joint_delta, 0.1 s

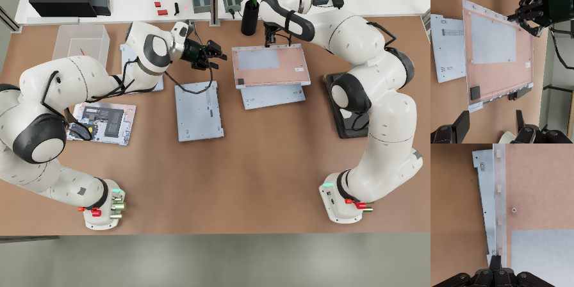R joints 29 35 -7 -76 8 105 109, 634 -231 236, -11 0 -99, -99 -3 11, 2. L joints -20 7 -25 -117 -70 146 6, 455 -9 369, 2 -83 -56, 8 -56 82, 56. Camera -151 20 1221, 31 0 -95, -3 -100 -1

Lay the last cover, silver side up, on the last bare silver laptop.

R501494500490497504500499 L500500500500500500500499
